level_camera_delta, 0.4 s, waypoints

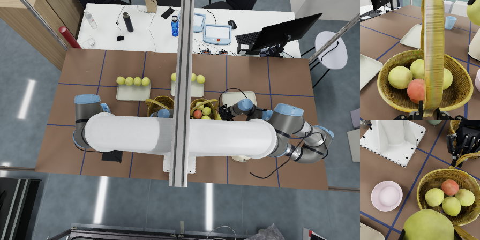R 315 1341 426, -24 97 4, -38 -13 91, 77. L 85 1459 482, 68 70 20, 35 -7 -94, 22. Camera 1587, 0 96 29, 100 0 0

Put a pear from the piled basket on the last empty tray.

R561572586504505486460 L500500500500500500478
